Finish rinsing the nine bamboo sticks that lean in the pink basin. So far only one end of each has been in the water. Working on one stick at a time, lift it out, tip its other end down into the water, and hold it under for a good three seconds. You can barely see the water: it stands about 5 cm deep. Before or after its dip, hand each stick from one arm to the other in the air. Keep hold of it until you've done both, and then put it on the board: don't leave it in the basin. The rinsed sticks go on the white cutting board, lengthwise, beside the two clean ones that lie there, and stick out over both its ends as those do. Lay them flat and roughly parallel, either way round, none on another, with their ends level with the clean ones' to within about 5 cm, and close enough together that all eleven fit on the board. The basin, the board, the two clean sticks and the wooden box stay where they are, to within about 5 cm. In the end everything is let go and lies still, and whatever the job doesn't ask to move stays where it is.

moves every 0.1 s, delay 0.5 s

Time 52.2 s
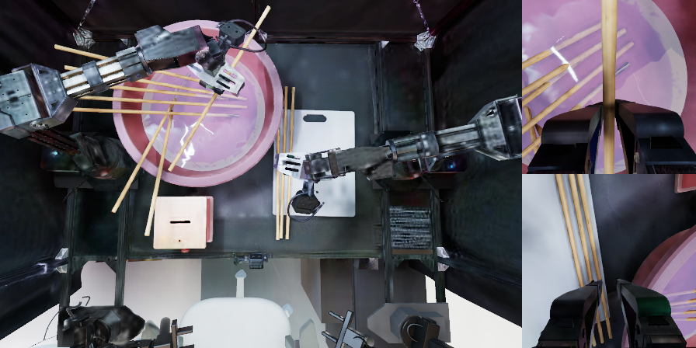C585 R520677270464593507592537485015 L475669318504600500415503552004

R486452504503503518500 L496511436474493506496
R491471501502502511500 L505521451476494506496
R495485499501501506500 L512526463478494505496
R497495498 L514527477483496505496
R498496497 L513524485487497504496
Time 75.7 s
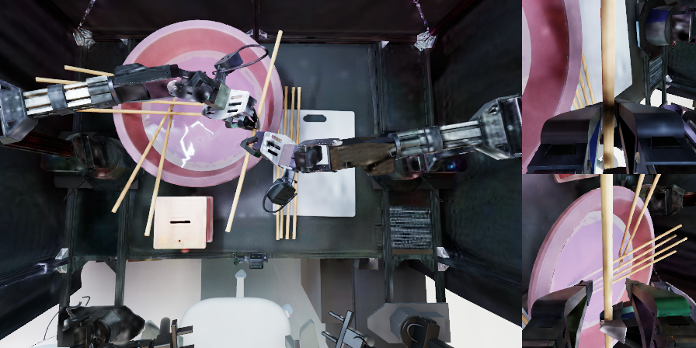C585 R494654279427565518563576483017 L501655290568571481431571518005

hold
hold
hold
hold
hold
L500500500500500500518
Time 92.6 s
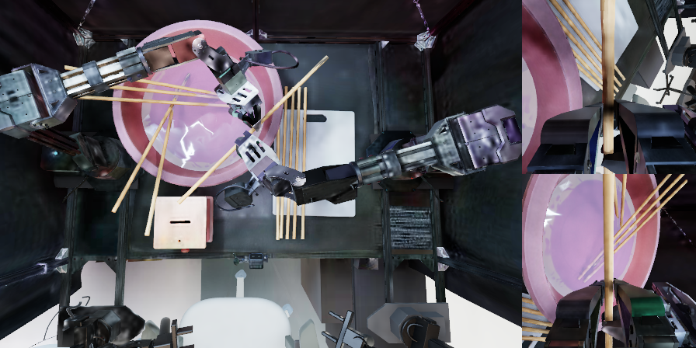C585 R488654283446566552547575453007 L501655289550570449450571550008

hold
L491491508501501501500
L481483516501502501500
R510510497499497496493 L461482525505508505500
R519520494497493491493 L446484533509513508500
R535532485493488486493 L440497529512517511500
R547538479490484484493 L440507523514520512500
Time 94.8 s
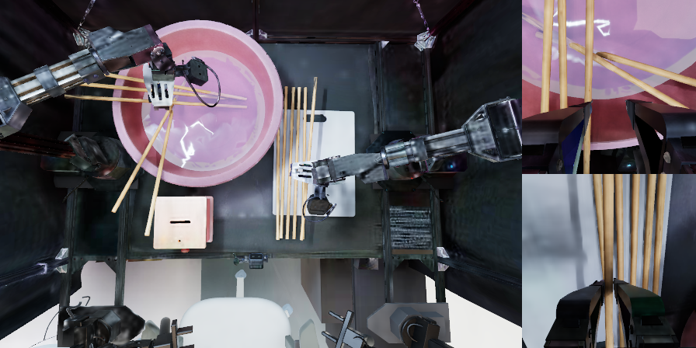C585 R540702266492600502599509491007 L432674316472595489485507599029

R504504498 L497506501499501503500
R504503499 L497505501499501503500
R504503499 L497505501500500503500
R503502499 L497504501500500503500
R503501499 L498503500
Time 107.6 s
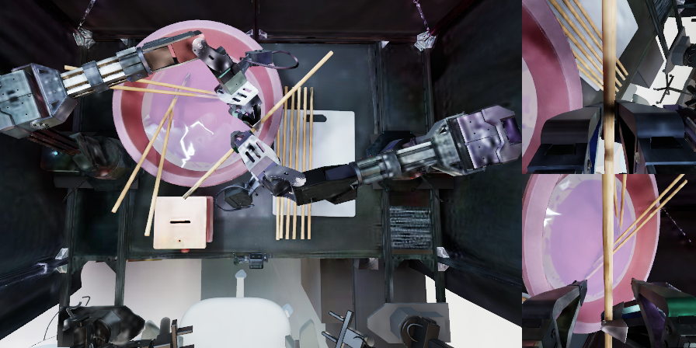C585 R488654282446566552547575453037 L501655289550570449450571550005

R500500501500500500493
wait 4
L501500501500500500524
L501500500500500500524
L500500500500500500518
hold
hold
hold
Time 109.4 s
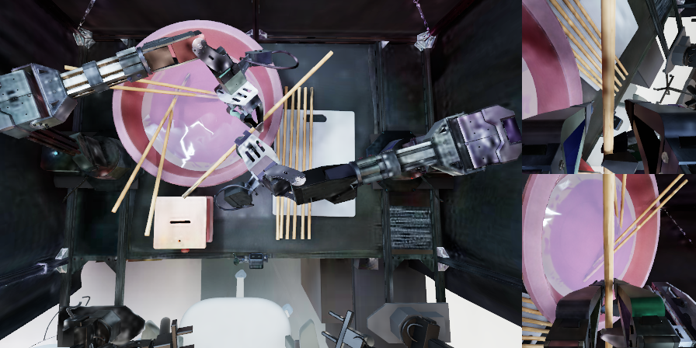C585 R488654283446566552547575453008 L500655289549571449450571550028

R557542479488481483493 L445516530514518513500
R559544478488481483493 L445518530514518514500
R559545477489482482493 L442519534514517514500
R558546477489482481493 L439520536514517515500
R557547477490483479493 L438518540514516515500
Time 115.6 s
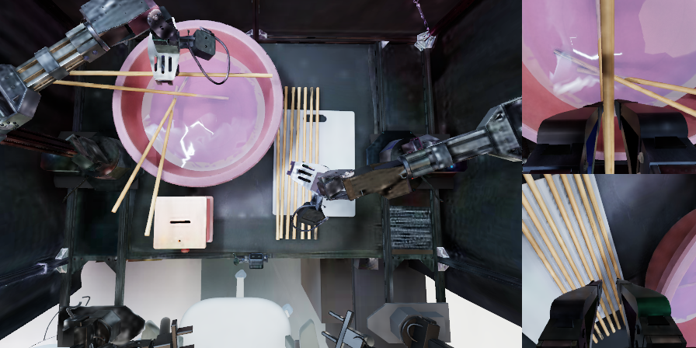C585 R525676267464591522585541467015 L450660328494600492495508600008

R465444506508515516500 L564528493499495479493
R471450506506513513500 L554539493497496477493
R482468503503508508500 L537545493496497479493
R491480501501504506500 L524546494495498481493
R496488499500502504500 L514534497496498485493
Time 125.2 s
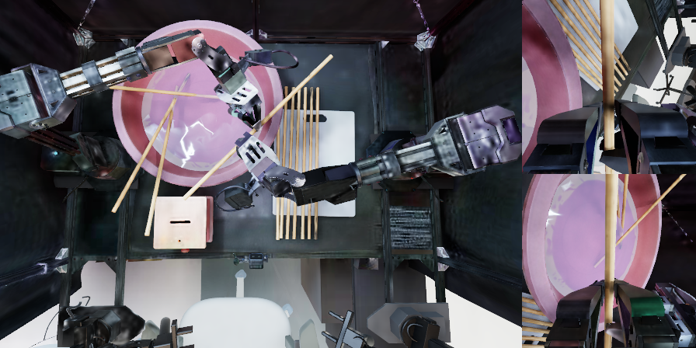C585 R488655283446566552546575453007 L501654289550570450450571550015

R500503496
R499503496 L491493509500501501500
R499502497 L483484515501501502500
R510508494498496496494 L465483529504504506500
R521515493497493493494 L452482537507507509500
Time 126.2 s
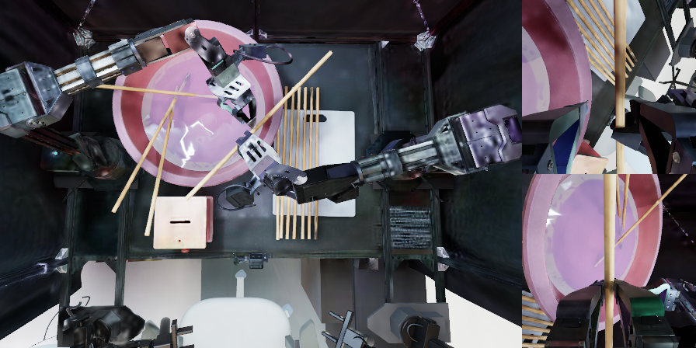C585 R490656282447568550549573454007 L493652293543574448449567554037

R557542483489485483494 L441524528511518515500
R557544485490485482494 L438523528511518515500
R556545485491486481494 L436521529511518515500
R555546485492486480494 L435519528512517516500
R556547486493486479494 L435517527513516516500
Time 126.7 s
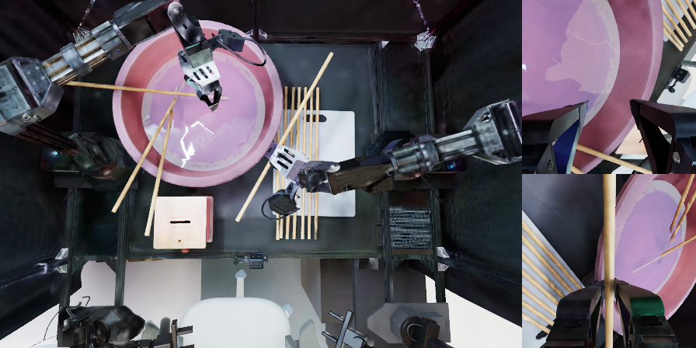C585 R511670274452583528574555462007 L469658306513588455453545576037

R555549487494487479494 L435518526514516516500
R555551488495487479494 L436520526514517515500
R546550490496489482494 L447523522512514512500
R537549491497492485494 L458524518510510510500
R524538495499495490494 L474521511506505506500
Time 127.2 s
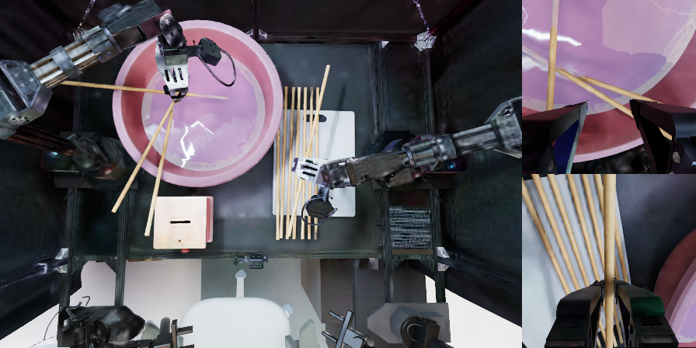C585 R537689266475597506595526481007 L440669318479594474474521594037

R516528497500498493494 L485517507504502504500
R511517499500499496494 L492510504
R509511500500500497494 L495504502
R508508501500500497494 L496501502
R508507501500500496494 L497501502
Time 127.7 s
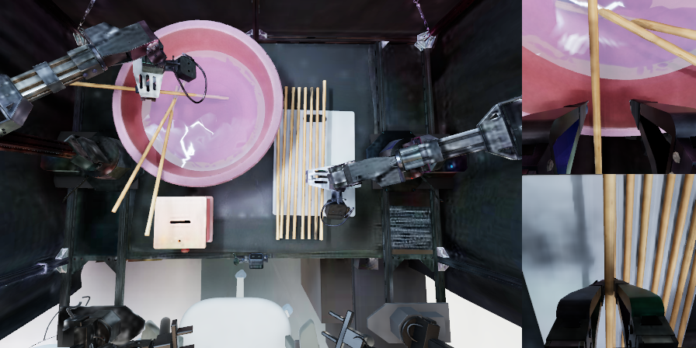C585 R553707262496600499600504496007 L420678325461592495493503600037

R507507501500500497494 L496501501
R508507501500500497494 L497501502
R506505501 L497501501
R503503501 L497501501
L498501500
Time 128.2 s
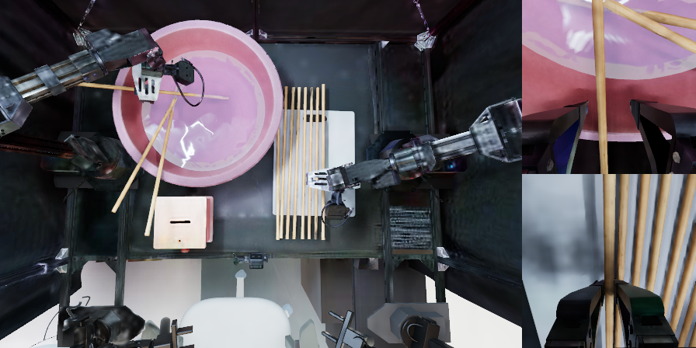C585 R553709262497600499600503497007 L419680326461592496494502600037

hold
hold
hold
L500504500
R499500500 L500508500
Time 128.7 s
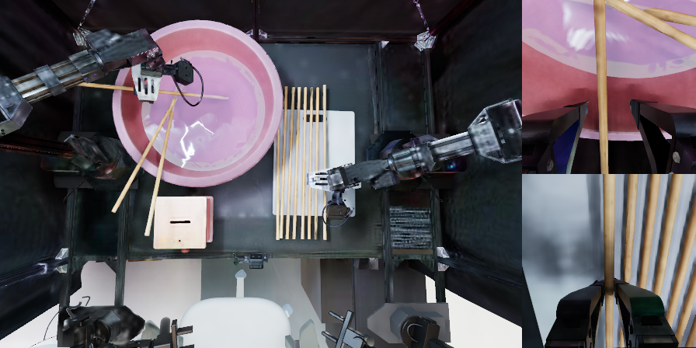C585 R555711262499600499600501497007 L418680326460591497494501600037

R498502500500501500494 L500511500
R497503500 L500512500
R497503500 L500513500
R498504500 L500513500
R498504500 L500514500
R499504500 L500515500
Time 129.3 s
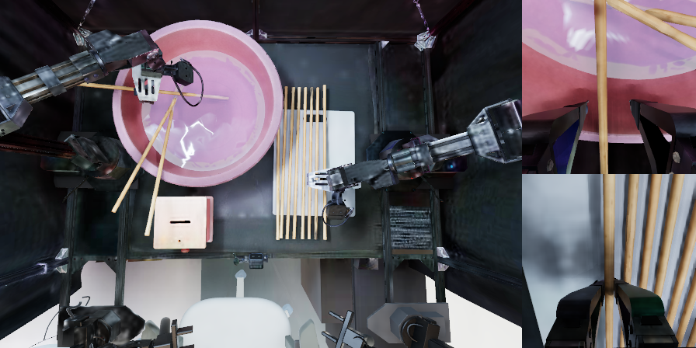C585 R555711262500600499600500497007 L418682326460592497493501600037

R499503501 L500511500
L500506500
L500503500
L500502500
L500502500
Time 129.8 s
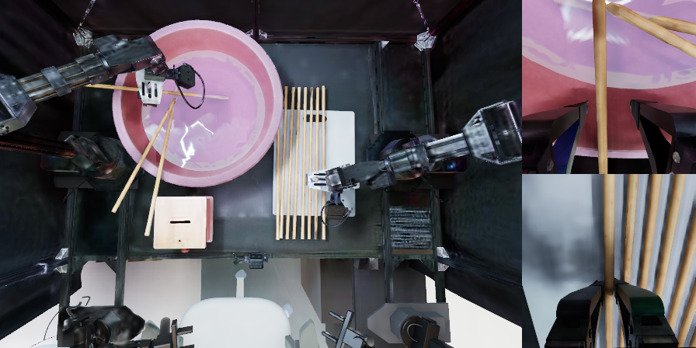C585 R555713262499600499600501497007 L418687326460592497493501600037

hold
hold
hold
hold
hold
R500499499500501500514 L500500500500500500463
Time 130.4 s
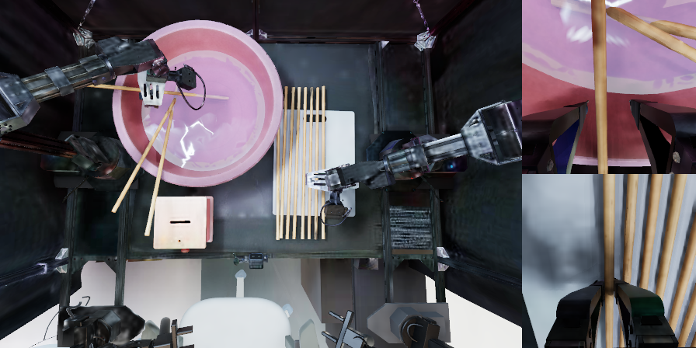C585 R555714262499600499600501497007 L418689326460592497493501600037

R500498499500501500508 L500500500500500500463
R500496500500500500505 L500500500500500500477
R499494500 L500500500500500500495
R498488500 L500500500500500500495
R496483499500501502500 L500500500500500500495
R487469500500503505500 L504490500499497497495
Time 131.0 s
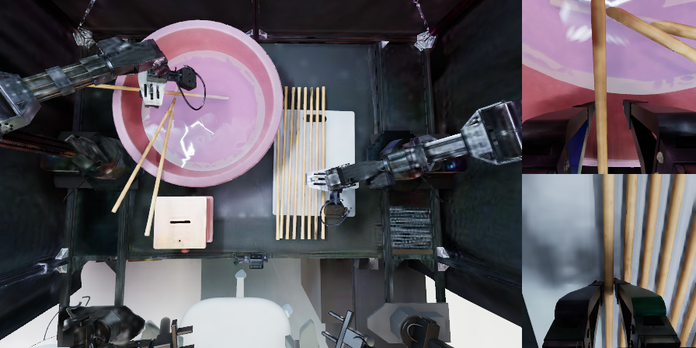C585 R555714262499600499600501496013 L418689326460591496493501600015

R481459502501505508500 L509480501499495494495
R469450505503509513500 L520463503500491489495
R460446508504512516500 L531450505501488484495
R453445509506514519500 L545445508502485479495
R451447510507515520500 L554445510503484476495
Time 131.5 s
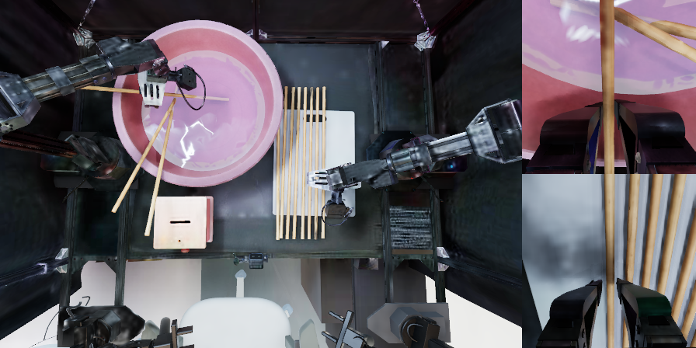C585 R555709262499600500600501494015 L418689326460591496493502600005

R450447509507515521500 L564455513504484474495
R450445507508513521500 L571465515504484473495
R451443506508513521500 L578477517505485474495
R451443505509513521500 L582483517507485474495
R451441505509514521500 L584490515509485475495
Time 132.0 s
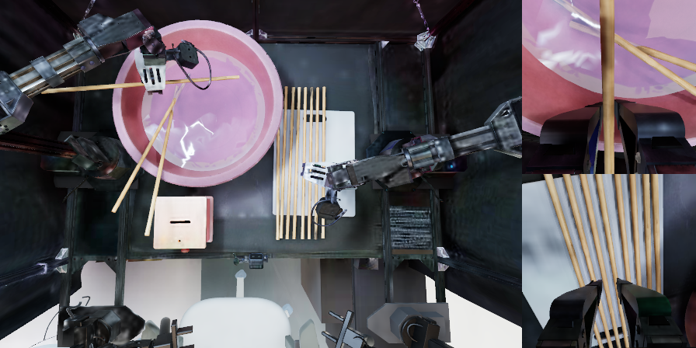C585 R540689266479597509594522475015 L432672328481598490474505596005

R452440504509513521500 L586494511511485476495
R453439504510514520500 L582508507511485477495
R455437503511515519500 L577520503510486477495
R462443500510514515500 L561529499507489479495
R469450498508512512500 L546534496505492482495
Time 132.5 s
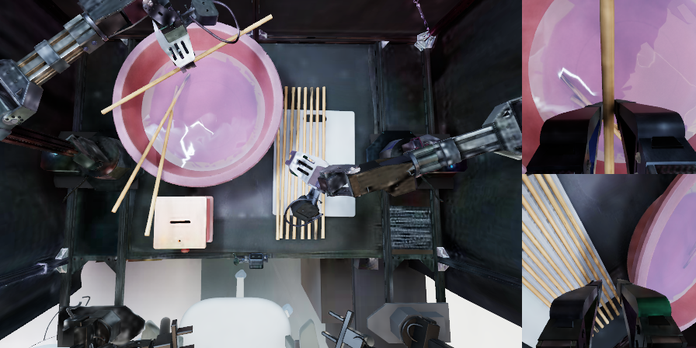C585 R519667270456586528575552459015 L462664337518598499450510586005

R482467497505507508500 L531528495503496486495
R491480497502503506500 L522522495502498489495
R496487497500501504500 L513510495502499493495
R497489496500500504500 L508501495501500496495
R498489496500500503500 L506495495501501498495
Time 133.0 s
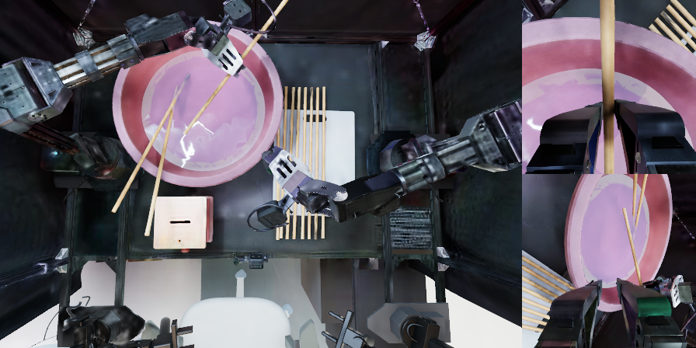C585 R503647272448571548553571454015 L489673339542589516436517575005

R498490496500500503500 L505494496
R499492497 L505494496
R499495499 L505494496501502498495
R499497500 L504494497
R500498500 L503495499
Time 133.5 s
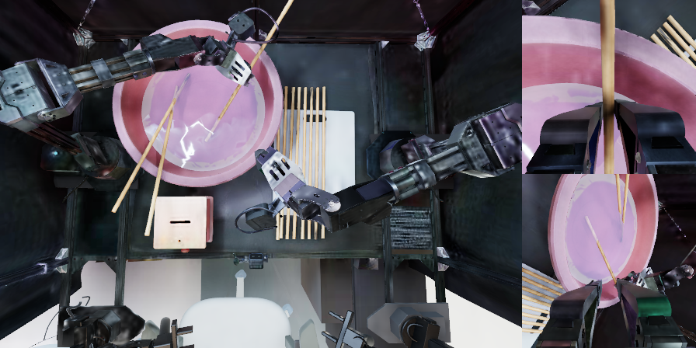C585 R500643272448567553548574453015 L495682339550584520434522572005

L502495500
L502495500
L501495500
L501496500
L501497500
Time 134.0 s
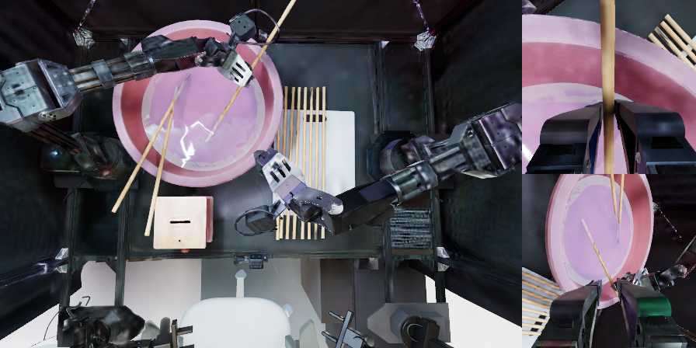C585 R500641272446566553547575454015 L495682338551584520435522573005

L500497500
L500497500
L500498501
hold
hold
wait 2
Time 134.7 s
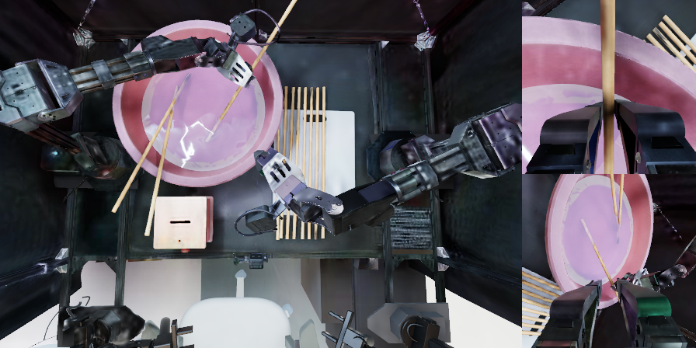C585 R500641272446566553547575454015 L496681338551584520435522573005

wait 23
R500500499500499500535 L501488492496503501495
R500500500500500500535 L502477484491505502495
R500500500500500500522 L504461469484508503495
L504452458479510503495
L504454447475508501495
L504460440473506500495
R495507507 L505470434472505499495
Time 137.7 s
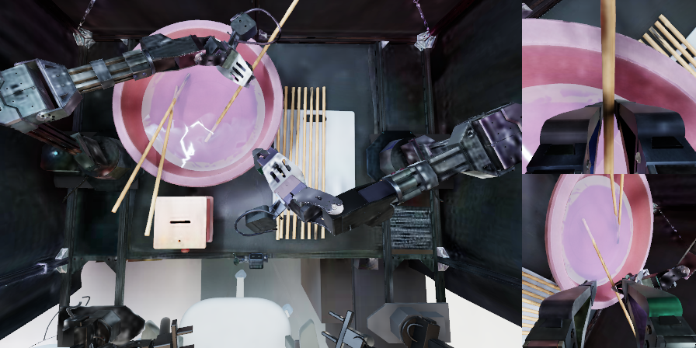C585 R500641271446566553547575454045 L496678336551585515438525574005

R489515513 L506476429472505498495
R483523519 L506483435475504498495
R480529525 L504488441477504499495
R480530525 L501495454482503500495
R481529523 L500498464486503501495
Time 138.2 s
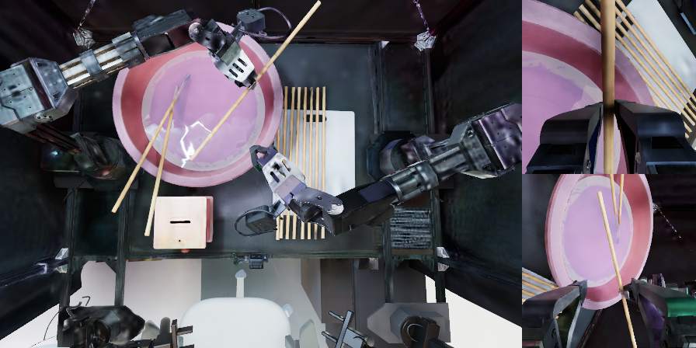C585 R499641271446566552547575454049 L498660314550584479445550567005

R485523518 L499501479491501502495
R489519514 L498503489495501502495
R494512510 L498505495497500502495
R498508506 L498505496
R499505505 L498505497
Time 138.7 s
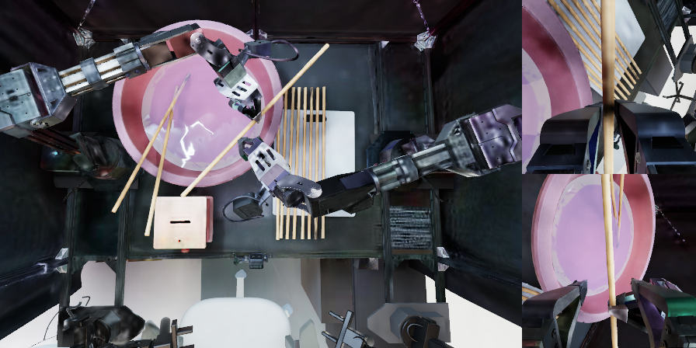C585 R491650279445566552546576454049 L501654292551572453451569553005

R500505504 L498505497
R500505504 L498504497
R500505504 L499503498
R500504504 L499502499
R500503502
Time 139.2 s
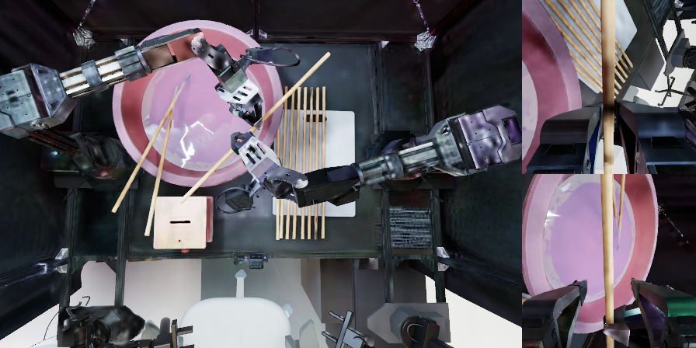C585 R488653281445565552546576454049 L501653290551571451451571551005

hold
hold
hold
hold
R500499500500500500460
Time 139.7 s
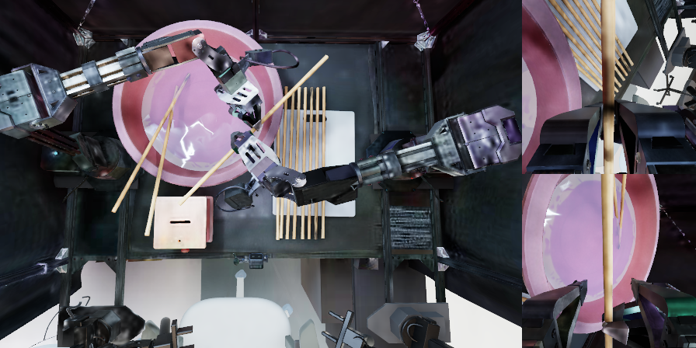C585 R488654282446566553547575454049 L501654289550571450450571550005

R500499500500500500460
R500499500500500500464
R500499500500500500484
R500499500500500500493
R500499500500500500493
R500499500500500500493
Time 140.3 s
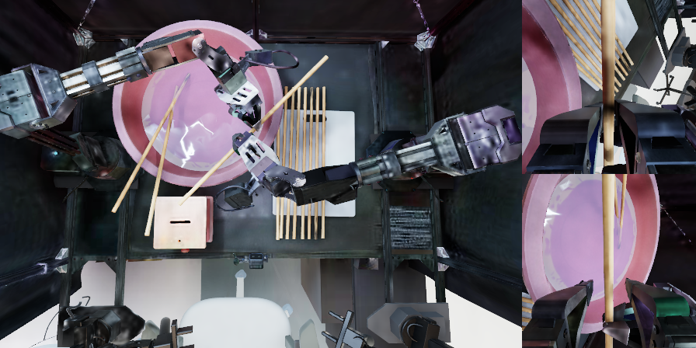C585 R488655282446566553547575454026 L501654289550571450450571550005

hold
hold
hold
hold
L500501499500500500526
L500501500500500500526
L500500500500500500519
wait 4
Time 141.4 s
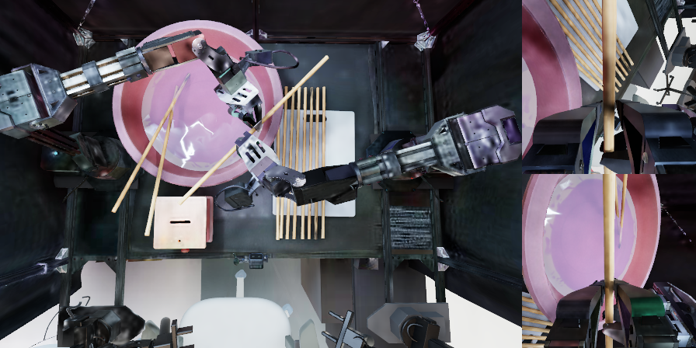C585 R489655282446566553547575453007 L501654289550571450450571550027

L492492507
L484484513500500501500
R511507497497496498493 L466482518502497505500
R522514493494493495493 L452482524504494508500
R541524489490489491493 L440497518505492513500
R554531487488486488493 L436512510505491517500
R560536485488484485493 L434522503505491520500
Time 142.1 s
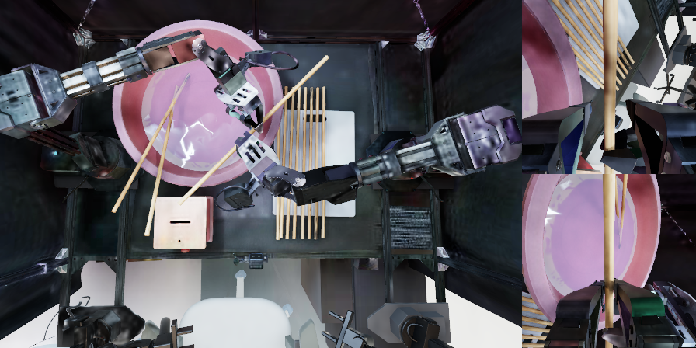C585 R489655282446566553547575454007 L500654289548571449449570550030

R561538484488483484493 L434525501505490521500
R562540483488484483493 L433525499503490522500
R563541483489484482493 L433525498502489523500
R563542482490484481493 L433524497502489524500
R563543482491484480493 L433525495502490525500
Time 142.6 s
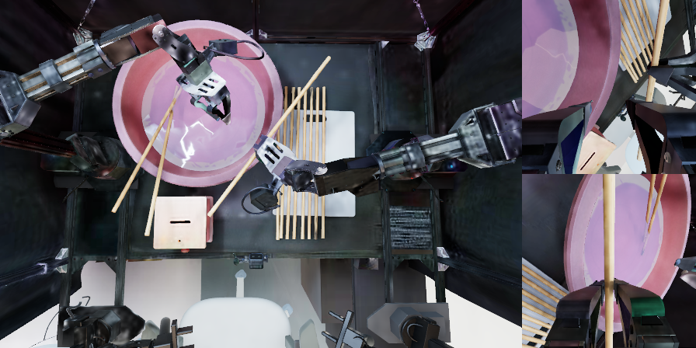C585 R502663279448577537563563455007 L478653294538581456433557548030

R563544483493485480493 L434527495501491524500
R564545484494485479493 L435529495501491524500
R562547485495485479493 L448531497500492520500
R561549486496486479493 L460531498500494515500
R550550488497489482493 L476527500500496509500
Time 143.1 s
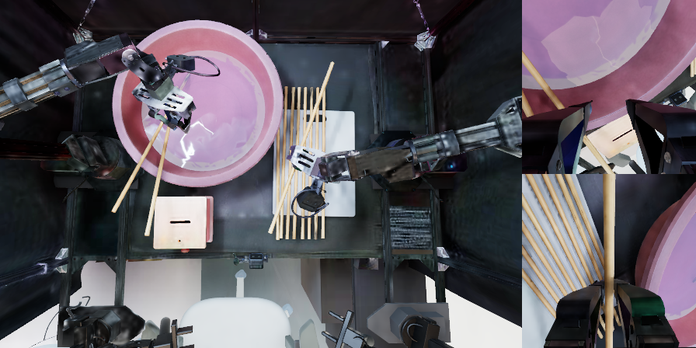C585 R528679272464592512587538470008 L449663291515592462412530538030

R540550491498491486493 L486521501500497506500
R526542494499495490493 L494513502500498503500
R517533496499497493493 L496508503500499503500
R512521497499499495493 L497505503
R510513498500499496493 L497504503
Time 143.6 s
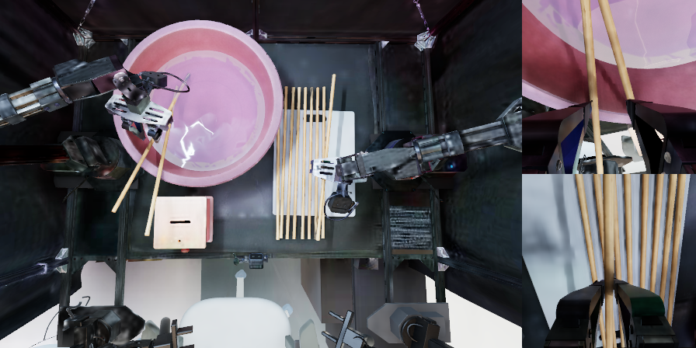C585 R554699267491600500599509491007 L426676287492592463404504529030

R509508498500499497493 L497504503
R510507498500499496493 L497504502
R510506498500499496493 L498503502
R510506499500500496493 L499502502
R507505499
